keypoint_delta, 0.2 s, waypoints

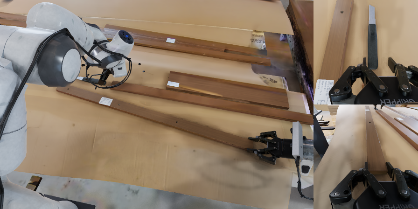R 385 789 346, -84 44 31, 35 -1 94, 49. L -292 785 715, -50 86 12, 24 0 97, 58. Camera 812, -1 82 58, 100 1 0

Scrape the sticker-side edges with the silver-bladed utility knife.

R500500500514500537486500463 L502509497501500504500500495
